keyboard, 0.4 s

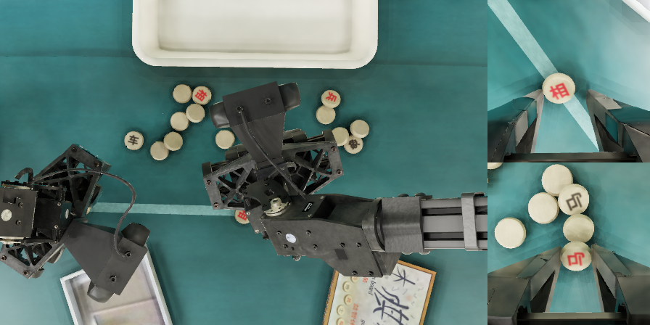R 23 840 70, -8 88 47, 96 -5 26, 21. L -216 850 -9, 1 100 0, -54 1 -84, 32. Camera 863, -1 100 5, 100 1 0

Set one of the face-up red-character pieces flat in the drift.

R> a10 r13 s5 k19 q2 l5 x11
